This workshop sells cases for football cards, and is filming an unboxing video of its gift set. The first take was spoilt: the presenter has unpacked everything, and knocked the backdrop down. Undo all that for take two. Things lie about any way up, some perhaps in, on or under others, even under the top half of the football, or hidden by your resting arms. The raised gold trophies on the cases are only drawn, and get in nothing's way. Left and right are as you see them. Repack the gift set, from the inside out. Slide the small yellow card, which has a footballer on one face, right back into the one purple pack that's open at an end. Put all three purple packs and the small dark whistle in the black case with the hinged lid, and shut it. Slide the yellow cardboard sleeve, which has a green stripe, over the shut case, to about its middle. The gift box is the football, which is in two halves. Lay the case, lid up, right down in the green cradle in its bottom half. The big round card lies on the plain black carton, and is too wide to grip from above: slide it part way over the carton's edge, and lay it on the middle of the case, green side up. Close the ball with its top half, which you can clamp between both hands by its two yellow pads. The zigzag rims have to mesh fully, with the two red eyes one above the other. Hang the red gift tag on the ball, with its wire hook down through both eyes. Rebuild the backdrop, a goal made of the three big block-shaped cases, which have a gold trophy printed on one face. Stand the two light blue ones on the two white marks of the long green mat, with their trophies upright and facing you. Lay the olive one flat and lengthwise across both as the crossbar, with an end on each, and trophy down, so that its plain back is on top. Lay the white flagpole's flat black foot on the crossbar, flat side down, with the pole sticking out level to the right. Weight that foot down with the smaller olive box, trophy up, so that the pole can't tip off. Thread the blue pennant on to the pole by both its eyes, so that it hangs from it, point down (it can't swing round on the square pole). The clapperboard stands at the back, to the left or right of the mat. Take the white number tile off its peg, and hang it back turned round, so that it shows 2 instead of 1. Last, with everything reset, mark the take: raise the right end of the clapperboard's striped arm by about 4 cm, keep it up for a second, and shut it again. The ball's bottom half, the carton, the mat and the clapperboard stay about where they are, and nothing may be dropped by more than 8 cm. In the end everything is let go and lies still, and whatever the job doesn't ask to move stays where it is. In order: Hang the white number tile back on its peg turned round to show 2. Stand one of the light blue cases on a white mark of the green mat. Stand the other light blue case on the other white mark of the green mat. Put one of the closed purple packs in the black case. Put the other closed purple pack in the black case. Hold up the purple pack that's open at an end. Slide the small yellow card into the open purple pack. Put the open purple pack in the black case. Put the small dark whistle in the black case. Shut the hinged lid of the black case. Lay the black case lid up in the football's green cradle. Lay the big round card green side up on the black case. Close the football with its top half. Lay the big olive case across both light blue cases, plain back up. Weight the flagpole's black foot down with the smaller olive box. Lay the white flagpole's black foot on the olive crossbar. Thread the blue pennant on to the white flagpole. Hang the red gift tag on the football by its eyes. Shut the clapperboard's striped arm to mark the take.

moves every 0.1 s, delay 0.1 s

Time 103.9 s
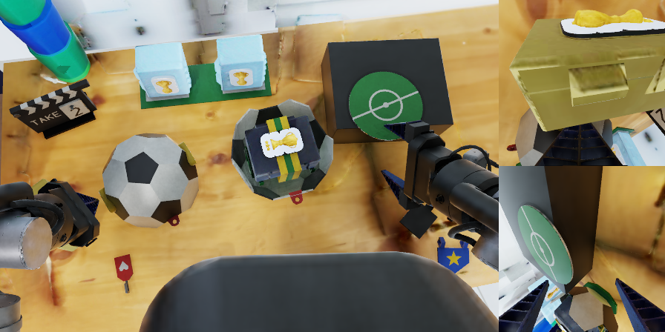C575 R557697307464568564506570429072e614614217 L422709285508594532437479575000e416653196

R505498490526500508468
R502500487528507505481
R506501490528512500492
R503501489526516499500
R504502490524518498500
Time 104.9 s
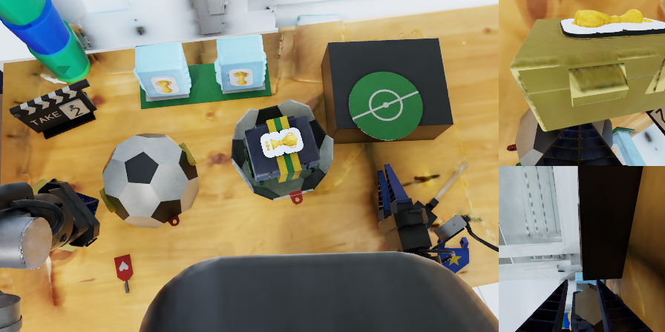C575 R557696299490501600499600499040e568648181 L422709285508594532437479575000e416653196

hold
R501499502
R501499501
R501499501
R501499501
R501499501
R501499501
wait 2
R500500509
R499500518
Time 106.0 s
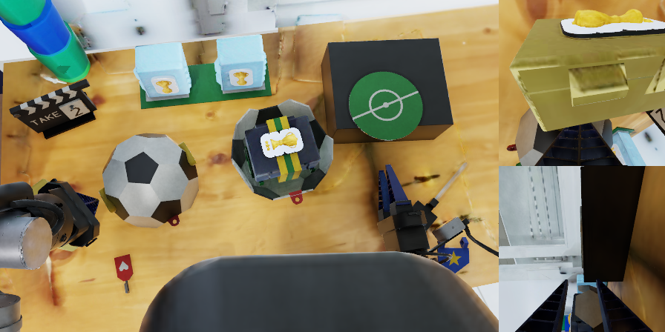C575 R557697300491500600499600500040e566650183 L422709285508594532437479575000e416653196

R498499523
R498500522
R498500522500501499500
R498500522e506505517
R498500519e509503516
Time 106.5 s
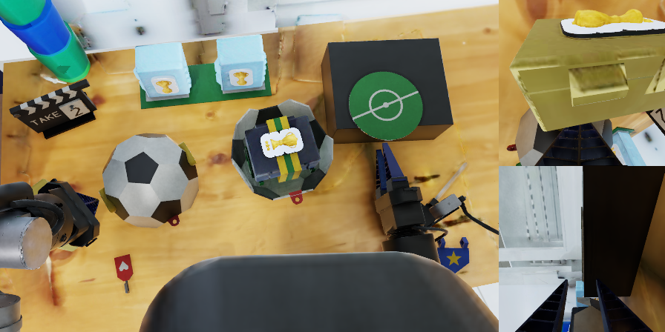C575 R557696312492500600501600500040e567652190 L422709285508594532437479575000e416653196

R496501515
R497502507499499501460
R499501502500499501460
R500502500500500500474
R500501500499500500494
